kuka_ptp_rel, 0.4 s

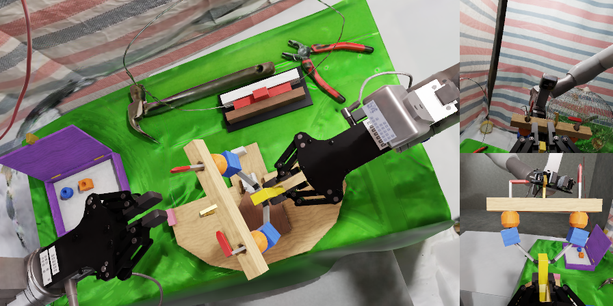R joints 36 45 -77 -64 54 -39 67, 315 -67 257, -17 98 -14, 99 17 0, 11. L joints -6 49 46 -93 -59 -21 -53, 325 40 372, 18 -97 17, -96 -13 25, 12. Camera 278 -105 713, 21 16 -96, -29 -93 -22

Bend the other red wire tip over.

R: GRIP(0.0)
L: PTP_REL {A1 -1.12, A2 -0.13, A3 -0.92, A4 -0.50, A5 9.69, A6 -5.76, A7 5.00}
L: GRIP(11.5)
